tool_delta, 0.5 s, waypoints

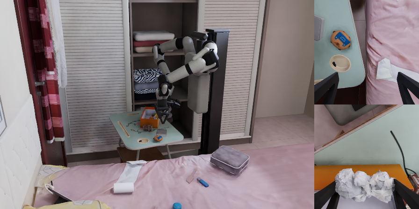R 53 754 1907, -12 99 -3, -11 -4 -99, 67. L 27 668 1565, -1 100 0, 21 0 -98, 79. Camera 851, 0 34 94, 100 0 0

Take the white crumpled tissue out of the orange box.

R502498530501499501496 L500500500500500500501
